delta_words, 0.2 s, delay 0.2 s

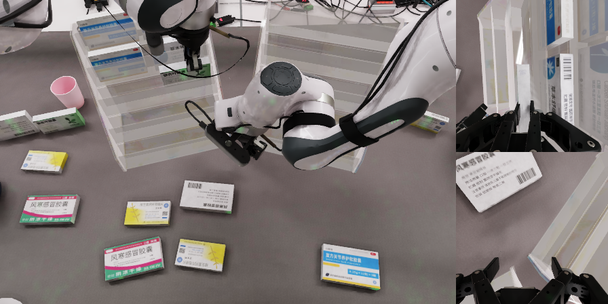R -14 745 474, -27 94 22, -74 -34 58, 88. L -112 560 590, -16 96 23, -21 -26 94, 19. Camera 799, -3 86 52, 100 4 0

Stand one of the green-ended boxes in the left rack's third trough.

R left 1 down 10 near 2 tipnear 1 open 1 L left 1 down 13 near 7 ccw 1 tipright 1 close 1
